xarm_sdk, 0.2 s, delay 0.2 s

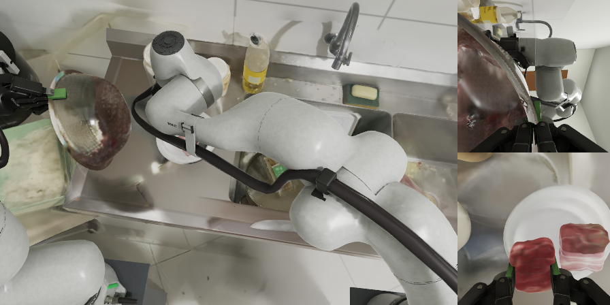R 494 222 369, 4 4 -100, -79 -61 -6, 43. L 403 463 583, 22 -97 -3, 0 -3 100, 5. Camera -13 43 1343, 38 2 -92, 11 -99 2
right.set_servo_cartesian([494.2, 222.2, 368.6, -176.8, 0.3, -52.5])
right.set_gripper_position(406)
left.set_servo_cartesian([403.1, 463.1, 583.3, 91.6, -0.2, 12.8])
left.set_gripper_position(44)

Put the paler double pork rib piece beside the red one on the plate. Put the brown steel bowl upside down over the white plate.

right.set_servo_cartesian([494.8, 226.8, 372.0, -176.6, 1.2, -52.6])
right.set_gripper_position(31)
left.set_servo_cartesian([402.9, 463.5, 583.4, 91.6, -0.2, 12.7])
left.set_gripper_position(2)
